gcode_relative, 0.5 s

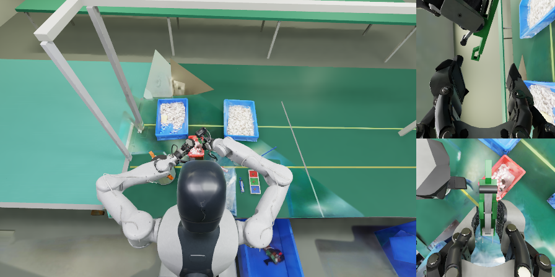R 543 -5 354, 50 51 -70, 72 -69 2, 24. L 544 67 344, 72 -70 2, 6 3 -100, 57. Camera -108 -20 1408, 55 -1 -84, 2 -100 2

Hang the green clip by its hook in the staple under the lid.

T1 G91 G1 X-8.9 Y-25.5 Z21.2 A14.1 B-14.2 C-2.2 S0.0
T2 G91 G1 X0.0 Y0.0 Z0.0 A0.0 B0.0 C0.0 S56.9
